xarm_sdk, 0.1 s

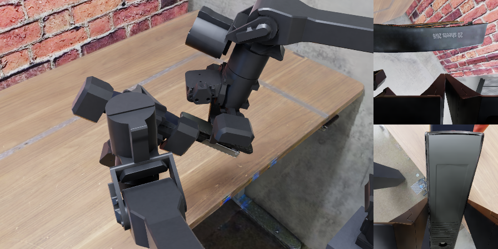R 299 -73 220, 22 22 -95, 76 -65 3, 33. L 369 36 331, 77 -64 -1, 54 65 53, 0. Camera -78 359 724, 55 -53 -65, -69 -72 0
right.set_servo_cartesian([298.5, -72.7, 220.2, 178.4, -17.9, 50.3])
right.set_gripper_position(327)
left.set_servo_cartesian([368.7, 36.4, 331.3, 90.6, 57.7, 51.0])
left.set_gripper_position(0)

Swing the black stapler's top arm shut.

right.set_servo_cartesian([296.5, -69.7, 220.4, 178.6, -18.1, 50.3])
right.set_gripper_position(0)
left.set_servo_cartesian([368.7, 36.4, 331.3, 90.6, 57.6, 51.2])
